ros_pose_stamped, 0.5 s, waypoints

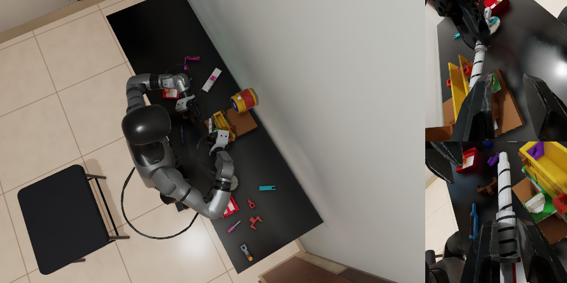R 227 -12 141, 6 82 -58, 82 -37 -44, 18. L 205 79 164, -1 -86 -52, -82 30 -48, 28. Camera 87 -322 1257, 12 25 -96, 90 -44 0
right_pose: {position: {x: 0.2274, y: -0.0121, z: 0.1414}, orientation: {x: -0.792, y: -0.400, z: -0.237, w: 0.395}}
right_gripper: {position: 0.0181}
left_pose: {position: {x: 0.2047, y: 0.0788, z: 0.1643}, orientation: {x: 0.402, y: -0.772, z: 0.433, w: 0.234}}
left_gripper: {position: 0.0282}

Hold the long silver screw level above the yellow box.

right_pose: {position: {x: 0.2198, y: -0.0029, z: 0.1372}, orientation: {x: -0.783, y: -0.406, z: -0.230, w: 0.412}}
right_gripper: {position: 0.0000}
left_pose: {position: {x: 0.2178, y: 0.0807, z: 0.1601}, orientation: {x: 0.391, y: -0.781, z: 0.429, w: 0.229}}
left_gripper: {position: 0.0270}
